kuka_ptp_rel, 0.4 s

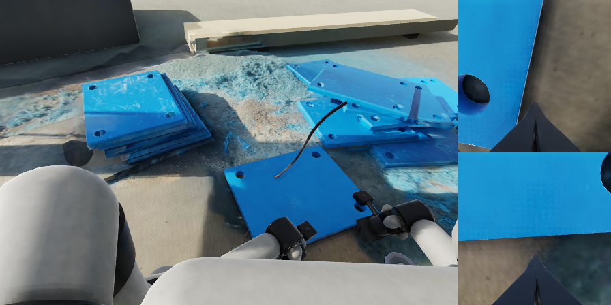R joints 15 46 3 -103 11 56 -30, 404 -377 33, 26 10 -96, 30 -96 -2, 0. L joints 7 6 -57 -96 -7 74 -1, 313 -106 35, 15 -19 -97, -83 -55 -2, 0. Torso joints 16. Base. Camera 61 60 739, 69 0 -72, 3 -100 3

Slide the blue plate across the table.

R: PTP_REL {A1 -0.88, A2 -0.81, A3 -0.63, A4 1.65, A5 -0.69, A6 -1.09, A7 0.06}
L: PTP_REL {A1 0.00, A2 -0.45, A3 0.26, A4 1.49, A5 -0.29, A6 -1.29, A7 -0.16}
